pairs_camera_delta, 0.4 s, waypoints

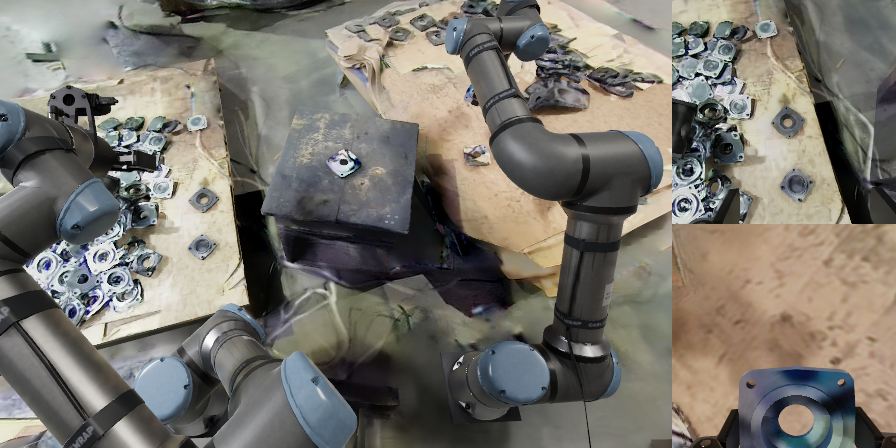R 429 -386 1164, 0 50 87, 45 -77 44, 76. L -401 -108 749, 0 1 100, 100 -3 0, 88. Camera 1011, 0 -49 -87

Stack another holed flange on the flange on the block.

R: position x=-1 y=-3 z=-4 rotation rx=+0.4 ry=+0.0 rz=+0.1 grip=-24 | L: grip=+1
